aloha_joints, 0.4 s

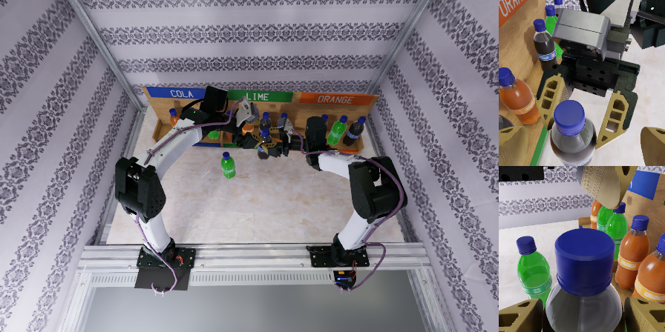R joints 14 102 54 32 -59 -13, 384 -55 183, 25 96 -15, 97 -25 -1, 54. L joints -25 106 95 -31 51 35, 372 -24 249, 7 -89 -44, -100 -9 2, 76. Camera -104 1 848, 49 1 -87, 0 -100 -1
[-0.429, 1.848, 1.655, -0.550, 0.883, 0.607, 0.79, 0.252, 1.774, 0.941, 0.557, -1.037, -0.233, 0.57]

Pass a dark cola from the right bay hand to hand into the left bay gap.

[-0.485, 1.933, 1.673, -0.427, 0.823, 0.523, 0.50, 0.254, 1.765, 0.934, 0.554, -1.030, -0.229, 0.14]
